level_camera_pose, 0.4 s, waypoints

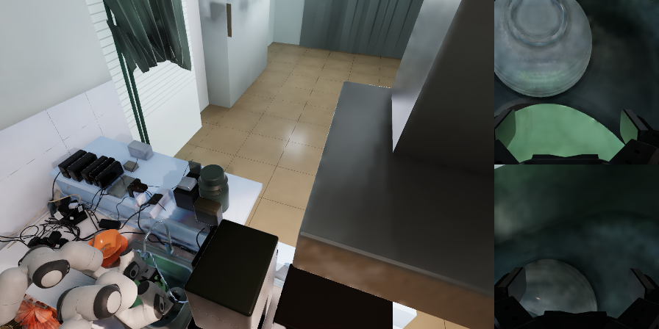R -410 1594 605, 25 97 7, -61 22 -77, 85. L -529 1601 703, 36 90 -25, -37 -11 -92, 85. Camera 1512, 0 66 75, 100 0 0
R398898401525597507439522423085 L368900426536590475463489408085

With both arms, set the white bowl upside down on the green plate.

R403909412537593505443527422085 L376911429546582465461483410085
